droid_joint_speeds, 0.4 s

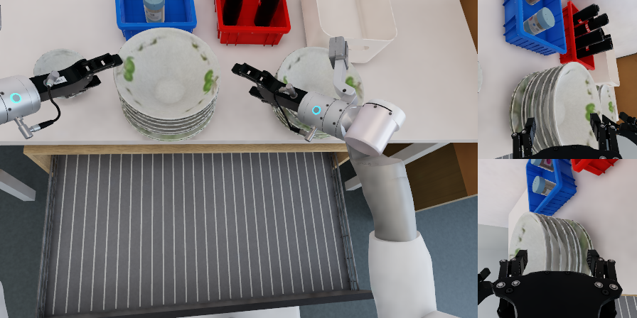R joints 13 -10 -14 -98 79 47 -44, 502 63 157, 59 63 -50, -8 -57 -82, 72. L joints -9 38 -13 -85 -99 68 9, 501 321 166, 61 -63 -48, 4 -59 81, 72. Camera 150 195 728, 32 -18 -93, -5 -98 17

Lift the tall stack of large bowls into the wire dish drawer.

[0.09, 0.04, -0.08, 0.13, 0.36, -0.15, -0.18, 0.00, -0.10, 0.23, 0.28, 0.22, -0.57, -0.04, 0.27, 0.00]
